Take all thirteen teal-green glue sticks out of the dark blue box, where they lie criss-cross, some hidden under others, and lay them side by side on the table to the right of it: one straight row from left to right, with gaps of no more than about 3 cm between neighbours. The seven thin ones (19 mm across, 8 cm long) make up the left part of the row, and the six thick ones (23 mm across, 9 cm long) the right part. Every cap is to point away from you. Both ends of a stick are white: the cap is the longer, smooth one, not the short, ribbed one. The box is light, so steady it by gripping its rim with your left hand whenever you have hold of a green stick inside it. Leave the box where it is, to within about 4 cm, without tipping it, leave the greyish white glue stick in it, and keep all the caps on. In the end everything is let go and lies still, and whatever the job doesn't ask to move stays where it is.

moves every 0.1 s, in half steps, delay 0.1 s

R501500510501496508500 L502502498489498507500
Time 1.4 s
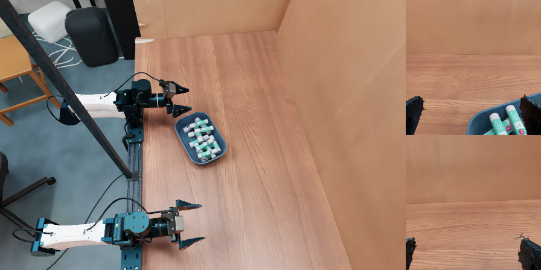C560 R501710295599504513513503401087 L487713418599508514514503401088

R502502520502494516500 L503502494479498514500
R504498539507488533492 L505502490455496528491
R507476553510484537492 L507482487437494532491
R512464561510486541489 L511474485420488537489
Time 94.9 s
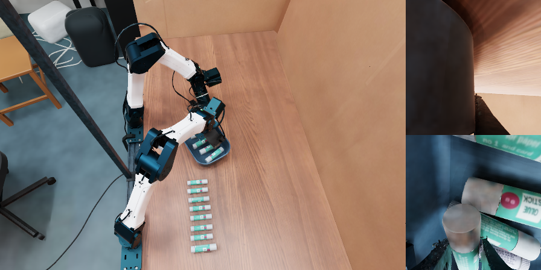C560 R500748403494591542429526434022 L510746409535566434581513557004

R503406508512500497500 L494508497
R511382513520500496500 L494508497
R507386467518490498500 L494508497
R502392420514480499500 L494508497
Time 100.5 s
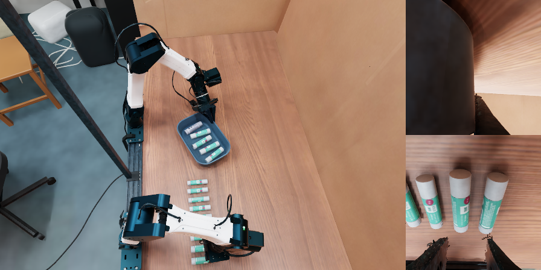C560 R503739282470595493522499403030 L510746409535566434581513557004

R497460675513494471500 L494508497
R507450679515496467500 L494508497
R503458679515498473500 L494508497
R503464681514498475500 L494508497
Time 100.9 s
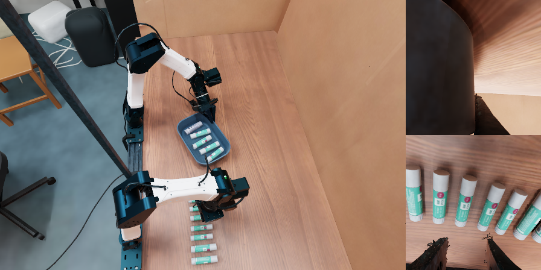C560 R501736311482598491537498407030 L510746409535566434581513557004

R503466679516498475500 L494508497
R501470677516498477500 L494508497
R497476673516496479500 L494508497
R500476671516496479500 L494508497
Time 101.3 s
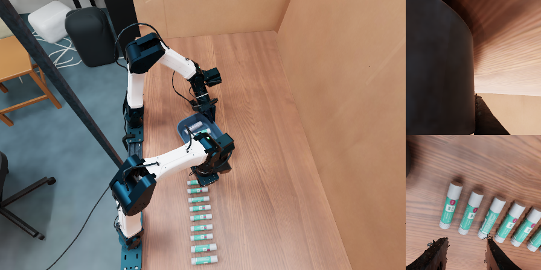C560 R500733341496600496546499411030 L510746409535566434581513557004

R498490667514496481500 L494508497
R498502663512496481500 L494508497
R497520656512494483500 L494508497
R498532650512494483500 L494508497
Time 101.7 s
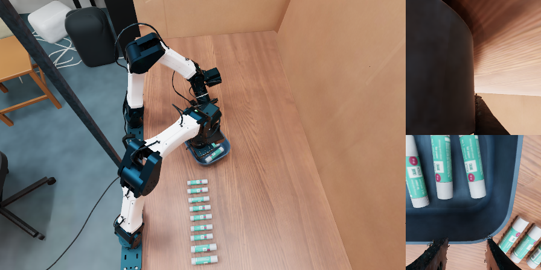C560 R498734369505600503554500416030 L510746409535566434581513557004

R505542613509498485500 L494508497
R511550575507500489500 L494508497
R516540538505504492500 L494508497
R520530520505506494500 L494508497
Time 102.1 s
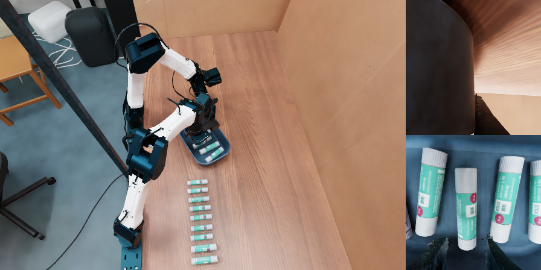C560 R496745386510599507559500419030 L510746409535566434581513557004

R515510509503506494500 L494508497
R510504503 L494508497
R506504499 L494508497
R506504499 L494508497
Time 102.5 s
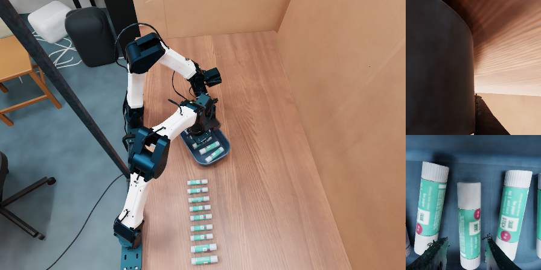C560 R498747388512599508558500418030 L510746409535566434581513557004

R504502498 L494508497
R504502500 L494508497
R504502500 L494508497
R504504500 L494508497
R504502500 L494508497
R504502500 L494508497
R504502500 L494508497
R504502500 L494508497
R504502500 L494508497
R504502500 L494508497
L494508497
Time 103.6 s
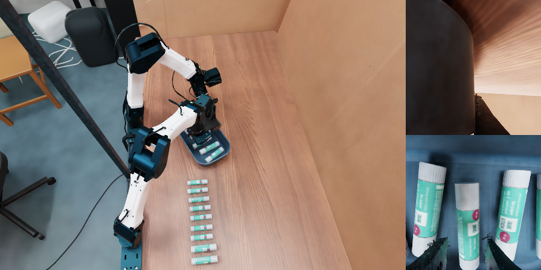C560 R498748388513599508557499418030 L510746409535566434581513557004

R504498502 L494508497
R504498502 L494508497
R502496502 L494508497
R504496502 L494508497
R502496502 L494508497
R509498509504504502508 L494508497
R517500516506508505508 L494508497
R513520511503506506505 L494508497
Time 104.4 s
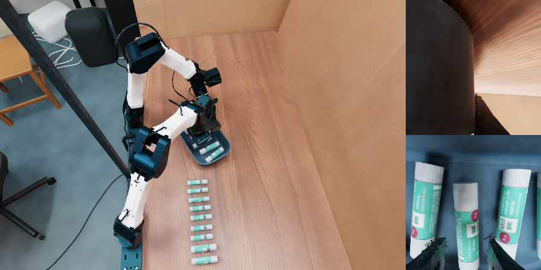C560 R498749388512599507556499417035 L510746409535566434581513557004

R506534503501504506500 L494508497
R504530500 L494508497
R502526498 L494508497
R501518494500502504495 L494508497
